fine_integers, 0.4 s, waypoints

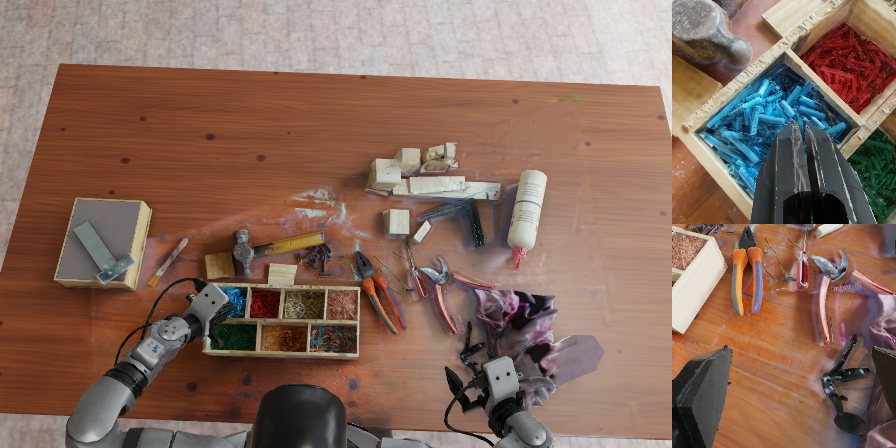R 165 -272 151, 72 36 -60, 39 -92 -8, 80. L 261 192 69, 50 -48 -72, -67 -75 3, 3. Camera 67 -22 1092, 35 1 -94, 5 -100 1
16452,-27204,15106,-25627,-4742,-12591,7980,26108,19178,6905,24960,-9319,9933,299

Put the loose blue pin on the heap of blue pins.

16453,-27207,15109,-25628,-4744,-12593,7980,26891,19900,7580,25046,-9240,10456,0
